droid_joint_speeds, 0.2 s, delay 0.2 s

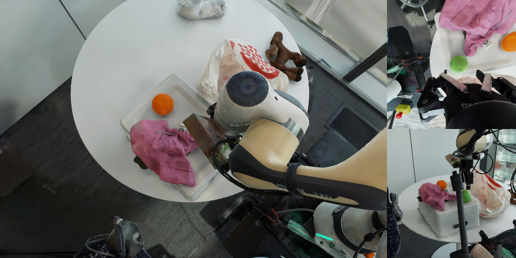R joints 16 -6 -2 -145 -1 139 113, 440 115 256, 0 0 -100, 99 -14 0, 88. Camera 360 308 1006, 20 -18 -96, -66 -75 0

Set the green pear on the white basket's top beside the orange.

[0.00, 0.23, 0.00, -0.05, 0.00, 0.28, 0.00, 0.00]
